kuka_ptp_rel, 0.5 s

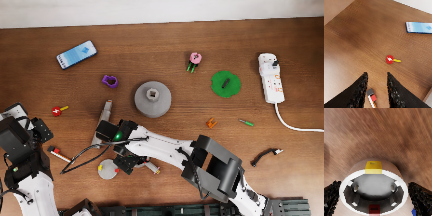R joints 61 126 93 -58 1 11, 201 113 19, 0 -1 -100, 77 -64 1, 92. L joints 31 59 38 -19 1 0, 275 414 176, 66 39 -65, 51 -86 0, 31. Camera 33 24 906, 35 0 -94, -4 -100 -1

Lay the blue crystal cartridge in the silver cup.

R: PTP_REL {A1 -0.07, A2 -0.97, A3 2.94, A4 -6.31, A5 -0.24, A6 -0.18}
R: GRIP(92.9)
L: GRIP(30.9)
